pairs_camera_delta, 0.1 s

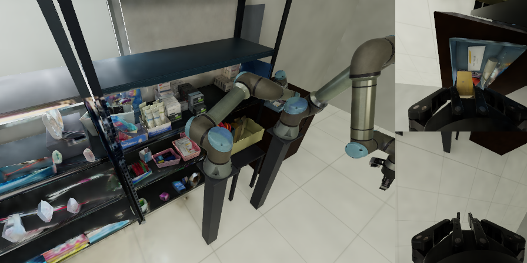R 966 282 973, 29 73 62, 69 -61 39, 24. L 742 -305 1605, 47 32 82, -67 -47 57, 35. Camera 785, 1 -77 -64

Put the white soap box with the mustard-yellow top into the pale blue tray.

R: position x=+0 y=+0 z=+0 rotation rx=+0.0 ry=+0.1 rz=+0.0 grip=-1 | L: position x=+0 y=+3 z=+3 rotation rx=+0.0 ry=-0.1 rz=+0.0 grip=-35
